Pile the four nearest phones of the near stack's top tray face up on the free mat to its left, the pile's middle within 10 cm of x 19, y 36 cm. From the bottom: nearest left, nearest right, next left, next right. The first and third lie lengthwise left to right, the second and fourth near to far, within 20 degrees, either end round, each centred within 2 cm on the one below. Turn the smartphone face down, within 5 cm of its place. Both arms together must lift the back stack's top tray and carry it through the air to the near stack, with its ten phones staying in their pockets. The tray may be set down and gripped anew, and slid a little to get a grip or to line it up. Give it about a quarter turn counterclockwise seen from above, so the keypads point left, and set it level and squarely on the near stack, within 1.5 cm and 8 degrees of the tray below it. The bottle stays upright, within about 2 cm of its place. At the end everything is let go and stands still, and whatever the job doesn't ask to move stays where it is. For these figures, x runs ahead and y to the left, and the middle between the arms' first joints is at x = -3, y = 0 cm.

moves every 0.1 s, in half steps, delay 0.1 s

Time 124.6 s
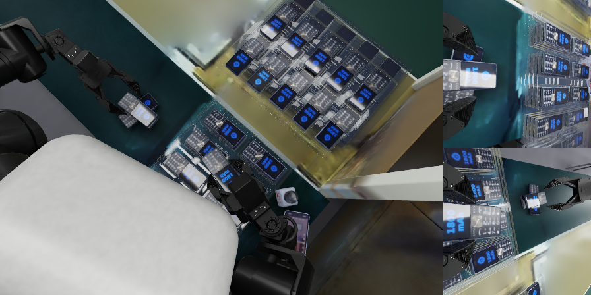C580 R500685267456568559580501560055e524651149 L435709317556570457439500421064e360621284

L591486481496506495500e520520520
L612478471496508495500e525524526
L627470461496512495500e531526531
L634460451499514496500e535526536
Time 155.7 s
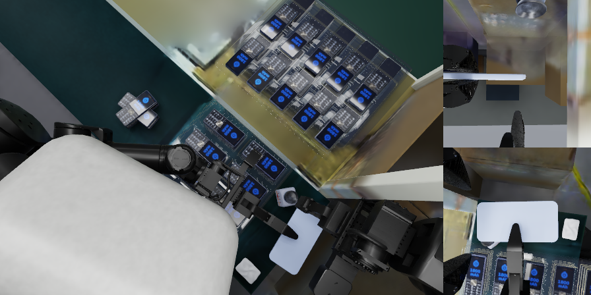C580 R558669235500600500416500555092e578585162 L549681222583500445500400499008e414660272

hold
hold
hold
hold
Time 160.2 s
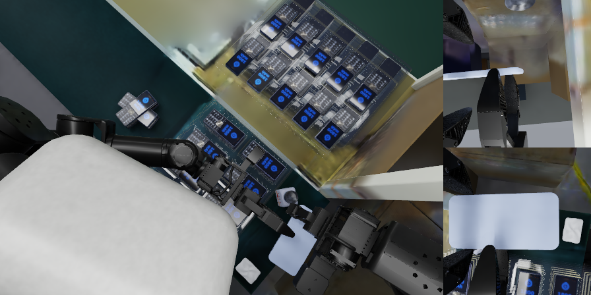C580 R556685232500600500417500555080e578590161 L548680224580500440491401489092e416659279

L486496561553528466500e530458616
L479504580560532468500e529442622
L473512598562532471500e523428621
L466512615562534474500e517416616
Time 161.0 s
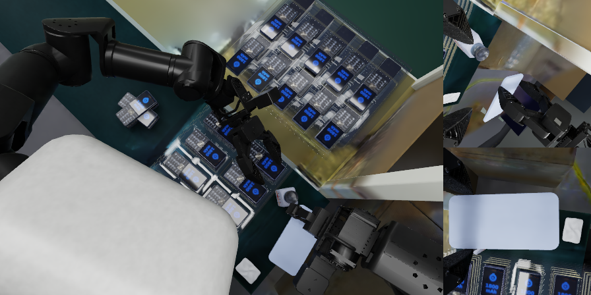C580 R556685232500600500417500555080e578590161 L536683262551532420442445441092e423633320

L461492616539516496500e486426546
L471490590528512500500e489446530
L481492555517506501500e493466516
L493496526507502499500e496484508
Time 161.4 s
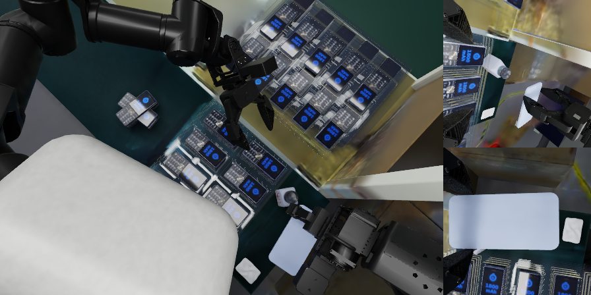C580 R556685232500600500417500555080e578590161 L529681282543549424433461437092e421620328

L496500508
hold
L501498504
L501498504
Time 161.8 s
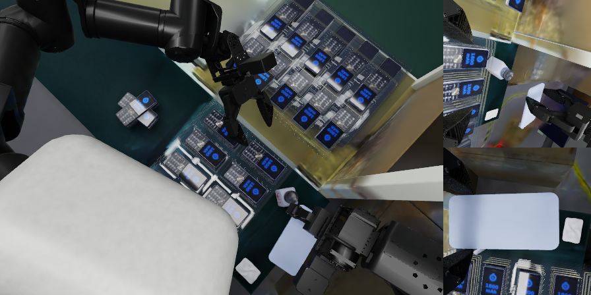C580 R556685232500600500417500555080e578590161 L528681283543550425433462437092e421619329

L500498503
hold
hold
hold
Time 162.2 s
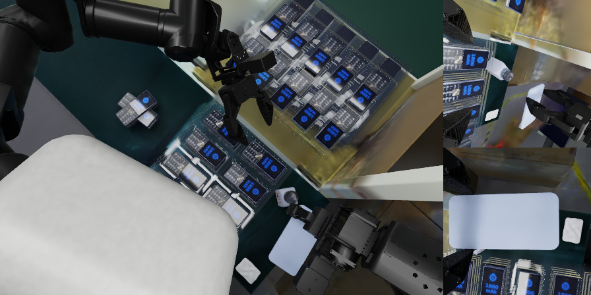C580 R556685232500600500417500555080e578590161 L528681284543550425433462436092e421618329

L500516516508500504500e507494502
L496558564530502511500e522478510
L489598630557504518500e541456518
L480606691575506524500e551438520
L470582732580506524500e551432520
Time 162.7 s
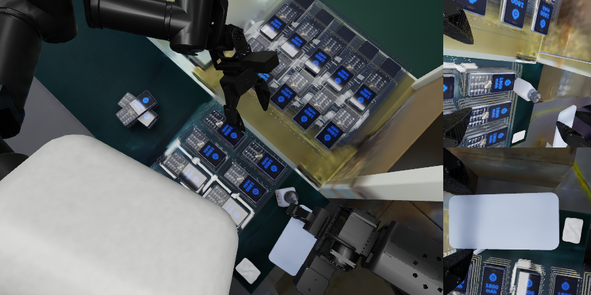C580 R556685232500600500417500555080e578590161 L526695303536573442434476429092e426613331

L470540726572504520500e541436515
L476512658548502514500e525454508
L491502567521500506500e513480503
L497502513
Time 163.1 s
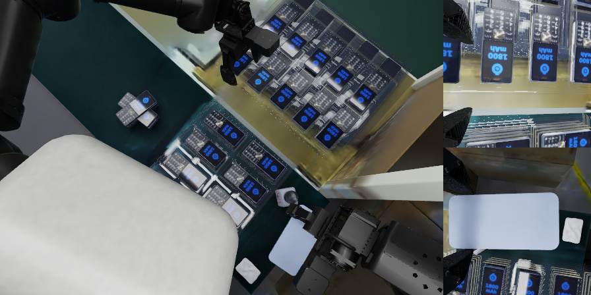C580 R556685232500600500417500555080e578590161 L521703340525594477434499425092e432602334

hold
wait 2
R500502500501502502490e500500497
R498508501503512503490e496504493
R497516503501524504490e495508488
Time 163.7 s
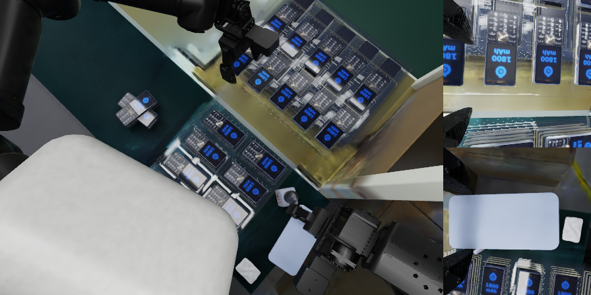C580 R556686232500600500418500557080e578590160 L521703341525594478434500425092e433602334

R493526501501534507490e494512484
R494532500502542509490e491514476
R499538493502548509490e488514471
R504540486501552507490e487514469
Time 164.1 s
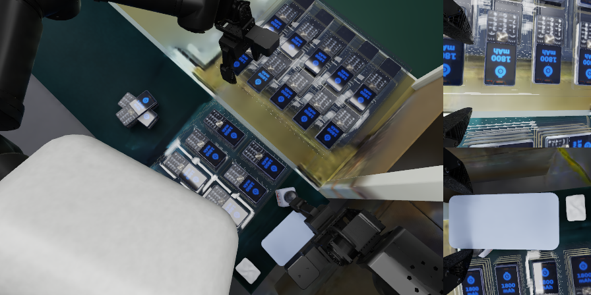C580 R556691233496600503436496577080e576592157 L521703341525594478434500425092e433602334

R512542477498554504490e486512468
R517544467497554503490e484510469
R520544462496554501490e484508469
R522542455494550500490e484506472
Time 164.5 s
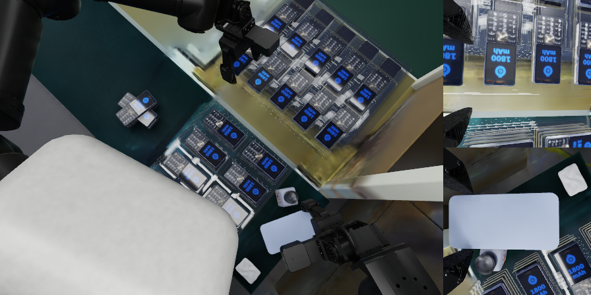C580 R561699229496600504472495596080e574594151 L521703341525594478434500425092e433602334

R521536454495542497490e487504475
R520528455495536497490e488502479
R512522461496526498490e490502482
R506514476497516500490e494502490
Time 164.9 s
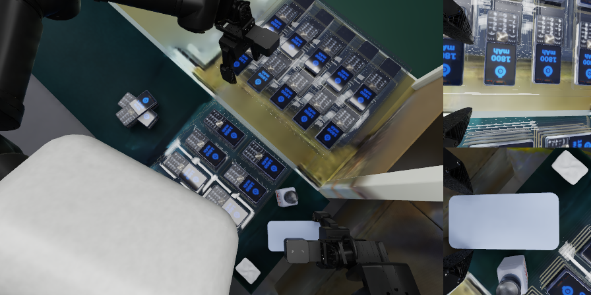C580 R566705220499600501501499600080e571595146 L521703341525594478434500425092e433602334

R501506492e497500497
hold
hold
hold
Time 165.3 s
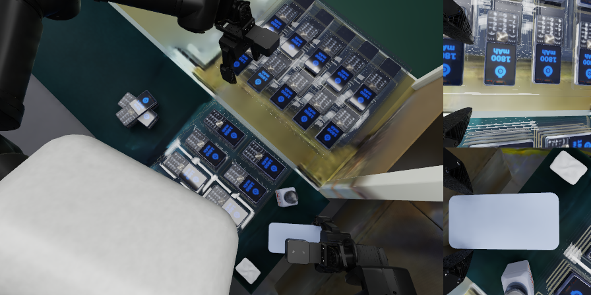C580 R567707218499600500506501600080e571596145 L521703341525594478434500425092e433602334

hold
R501528502e506510513
R503590503e516534541
R495638497e520556564
R488622486e512552555
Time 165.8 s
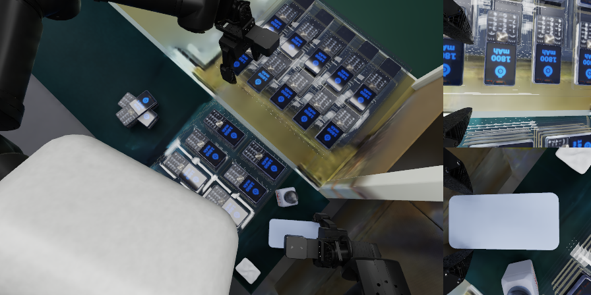C580 R568717220500600502507498600080e572599149 L521703341525594478434500425092e433602334

R490562488e505528527
R495516497
hold
hold
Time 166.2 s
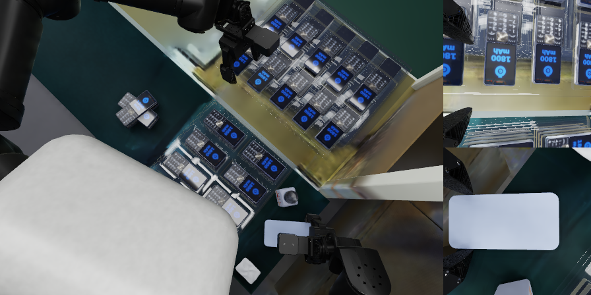C580 R567729218499600500507500600080e574604155 L521703341525594478434500425092e433602334

hold
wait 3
R501500502500500500514
R501500502500500500513
R500500500500500500511
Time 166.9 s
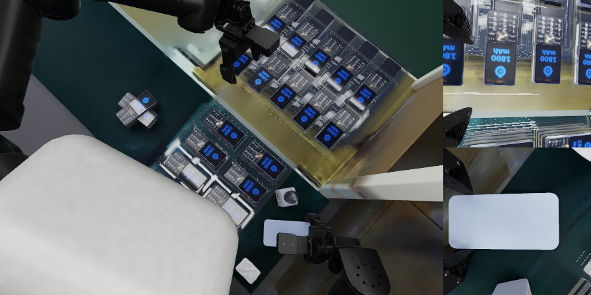C580 R567729218499600500506500600083e574604155 L521703341525594478434500425092e433602334

R500500497500500500506
R500488497
R500476497
R503470500
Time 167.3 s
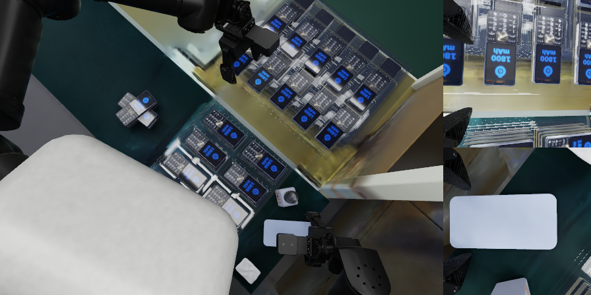C580 R566728218499600500506500600092e573604155 L521703341525594478434500425092e433602334

R505468503
R504468502
R504468502
R503468500
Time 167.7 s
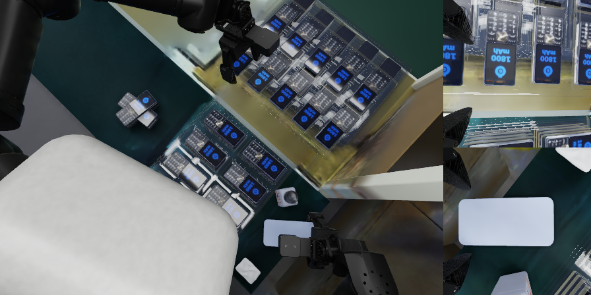C580 R566722218499600500506500600092e573601152 L521703341525594478434500425092e433602334

R503468500
R503468500
R504468502
R504468502
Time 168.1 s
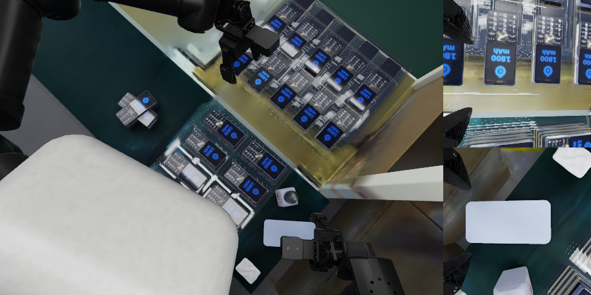C580 R566716218499600500506500600092e572599149 L521703341525594478434500425092e433602334

R503468500
R503468500
R503468500
R504468502
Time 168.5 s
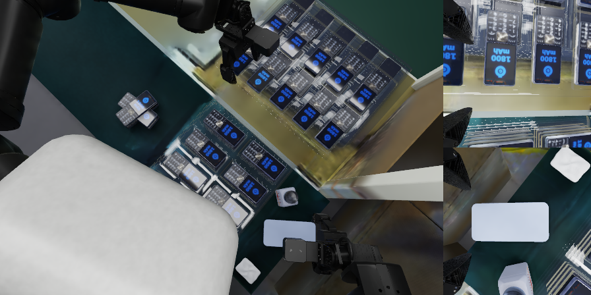C580 R566710218499600500506500600092e571597146 L521703341525594478434500425092e433602334

R503468500
R503480500
R503492500
hold
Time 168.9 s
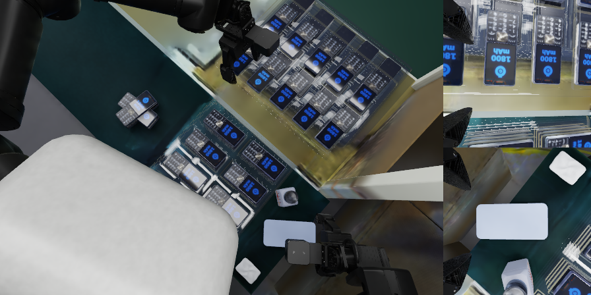C580 R567705218499600500506500600092e570595145 L521703341525594478434500425092e433602334

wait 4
R496500508e504502507
R486502527501500504500e511506522
R471504553503498510500e522512544
R462504576503498513500e531512568
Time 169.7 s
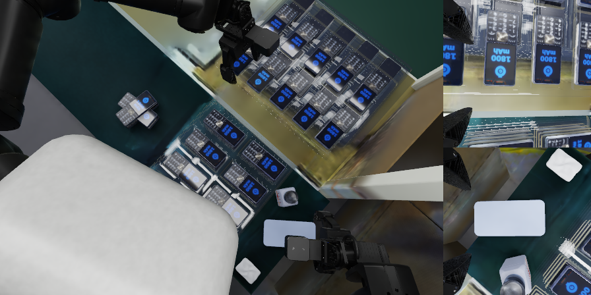C580 R565705222497600501506500600092e572596148 L521703341525594478434500425092e433602334

R454500591502498514500e536510590
R447496602500496513500e534504609
R446492603497496513500e532496625
R444488602495496509500e524484637
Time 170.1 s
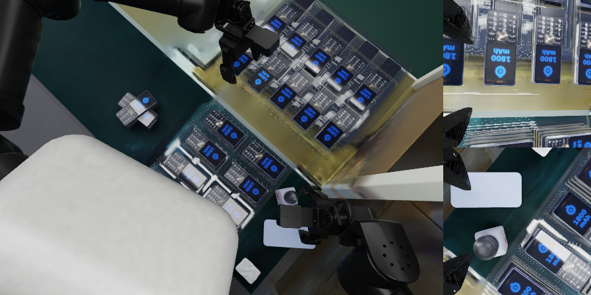C580 R554705240486599501506500600092e578597166 L521703341525594478434500425092e433602334

R450484596490496503500e512470644
R455480587489496499500e498458648
R465478576488496495500e485448643
R477476563485498489500e471440634
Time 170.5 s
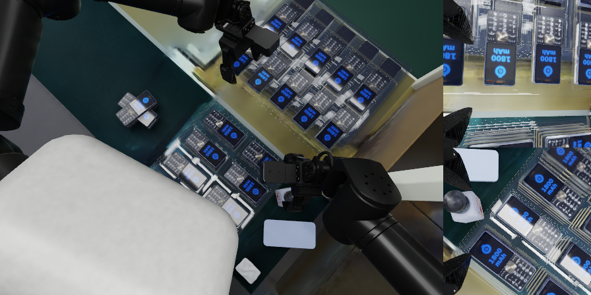C580 R543701258482598493505508600092e580591194 L521703341525594478434500425092e433602334

R487476556486500483500e461440622
R495476546489500481500e454440607
R501478536490502482500e453446587
R508482528493502482500e456454569
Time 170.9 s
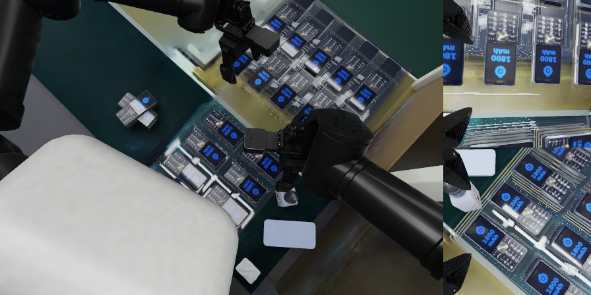C580 R539696268491598484507517598092e572579217 L521703341525594478434500425092e433602334

R510486521496502485500e463466549
R506492510497500490500e478480529
R507498505e490492513
hold
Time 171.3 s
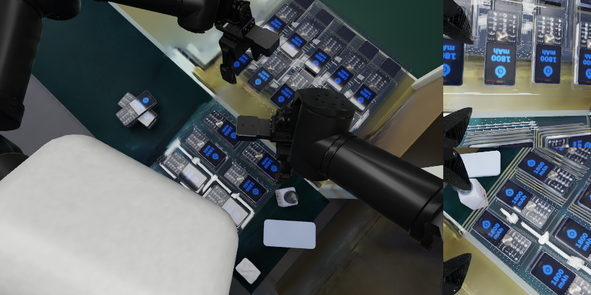C580 R540694271499598481509519598092e566573226 L521703341525594478434500425092e433602334

hold
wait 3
R502502506500504500500e498502504
R505510519501512502500e495506509
R512520537504522505500e489514517
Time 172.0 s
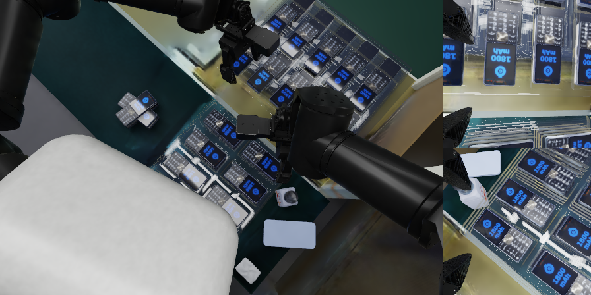C580 R540694272498598481512519597092e565573227 L521703341525594478434500425092e433602334

R518530553507530505500e484522524
R525534570508538504500e480526530
R527532585511540504500e476530533
R533528595515542503500e473532533
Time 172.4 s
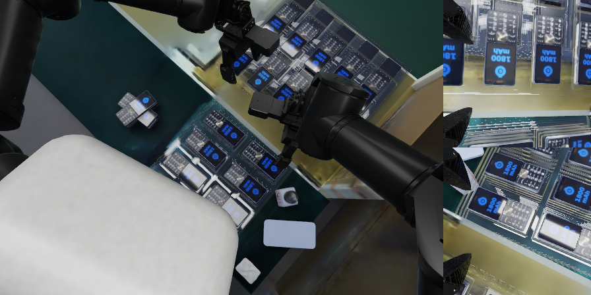C580 R544699285491599488533515593092e562577232 L521703341525594478434500425092e433602334

R537524600518542503500e473530530
R536516595518540503500e473530527
R535510585517534501500e477526522
R527506566516524500500e483520517
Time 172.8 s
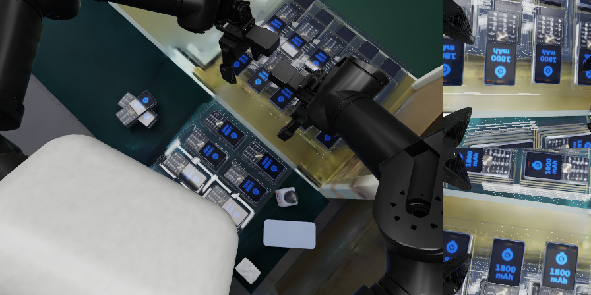C580 R551702305487599504559505581092e557582238 L521703341525594478434500425092e433602334

R517504538510514499500e489512509
R505504512503506500500e495506504
hold
R497504497
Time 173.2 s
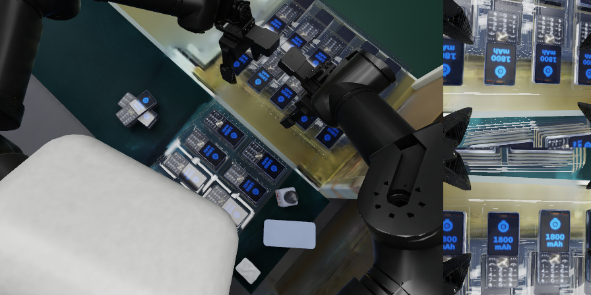C580 R554703312488599511566500575092e555584240 L521703341525594478434500425092e433602334

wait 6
L501512502500502500500e504506499
L502534506500506500500e513518494
L497544505501506502500e515522493
L491530502e507514496
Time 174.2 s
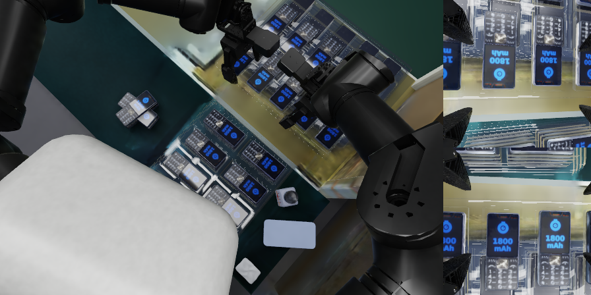C580 R554703312488599511566500575092e555584240 L522706341525594478432501426092e434603334

L497510500
hold
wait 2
R498512501e497510503
R496532501500504500500e492526506
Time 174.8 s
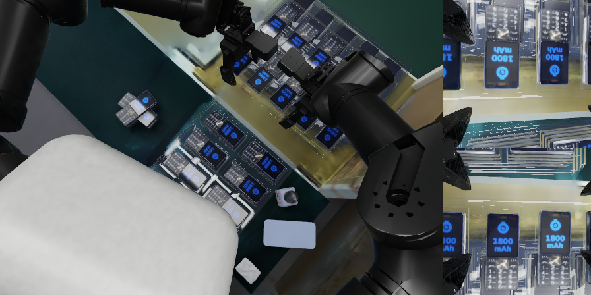C580 R554703312488599511566500575092e555585240 L522709342524595478432500427092e435604333

R492538499500506500500e491530508
R490524498e494518505
R496506501
R498498504
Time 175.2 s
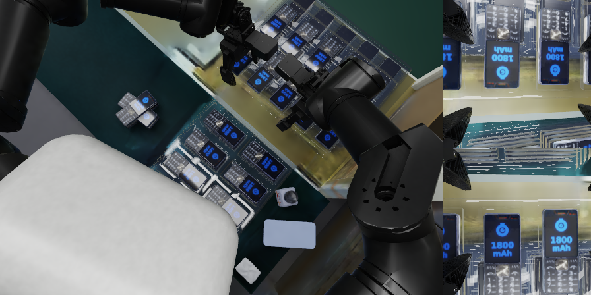C580 R553709311488599511569500573092e554589240 L521709342524595478432500427092e435605333

R498498504
R498498504
R497498503
hold
hold
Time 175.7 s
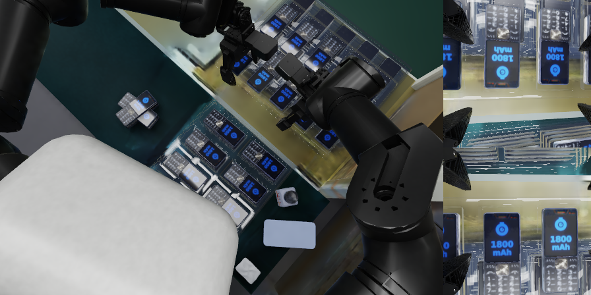C580 R553709311488599511568500573092e554589241 L521709342524595478432500427092e435605333

R500498503500500500460 L500500500500500500460
R500498503500500500460 L500500500500500500460
R501500502500500500460 L500500500500500500460
R500500500500500500460 L500500500500500500460
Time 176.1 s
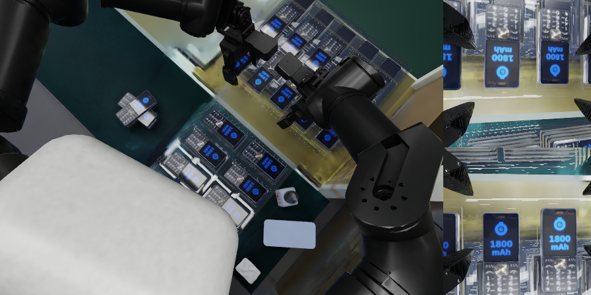C580 R553709312489599511568500573078e554589241 L521709342524595478432500427079e435605333

R500500500500500500460 L500500500500500500460
R500500500500500500460 L500500500500500500460
R500488500 L500488500
R500476500 L500476500
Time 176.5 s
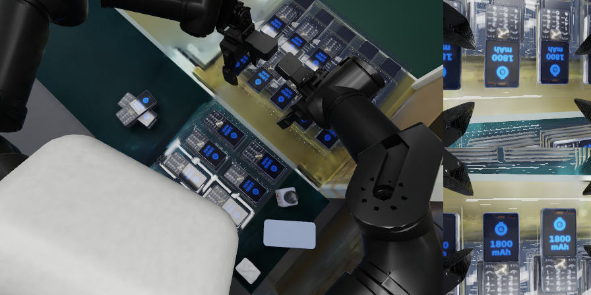C580 R553708312489599511568500573079e554588241 L521709341524595478432500427079e435604333

R500466503 L500466503500500497490
R504470507503500497490e518494485 L504470507
R493482501e523500481 L493480501
R481490493 L481488493
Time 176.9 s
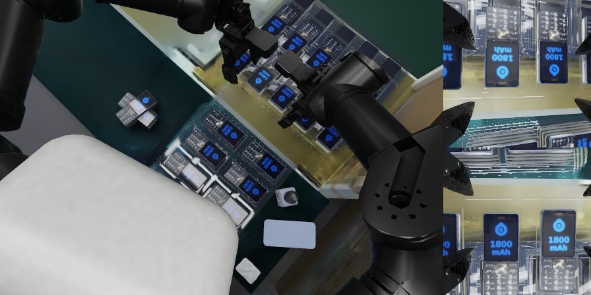C580 R553704311490599510568500573078e556586239 L521705341524594478432501427078e433602334

R475492489 L474492488
R477490488 L476490487
R478490490e517502483 L477490488
R477490491e519506482 L477490488
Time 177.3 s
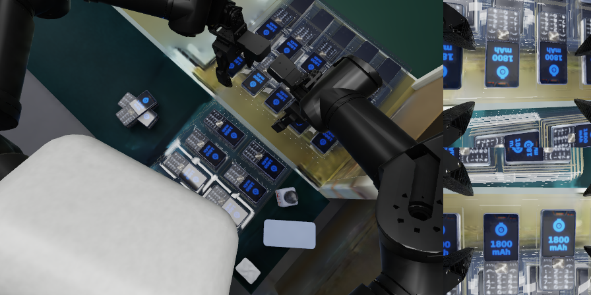C580 R548703307490599510568500573078e558585237 L516704338524594478432500427078e428601335

R475492492 L475490489
R479492494 L479492491
R482492494 L482492491
R481492493 L479492491
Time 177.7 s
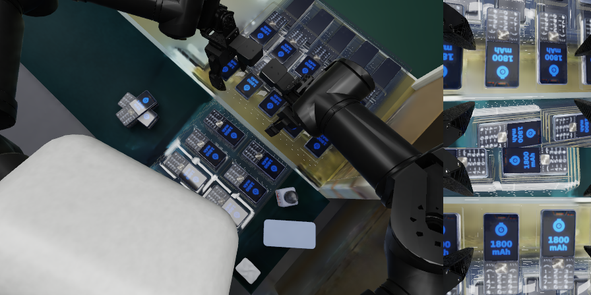C580 R543703305489599510568500573078e560586235 L512703335524594478432500427078e423600335

R477494491e514510486 L477492488502500499490
R478494490e514514483 L477494488
R477496491 L474494488
R477496491 L474496488
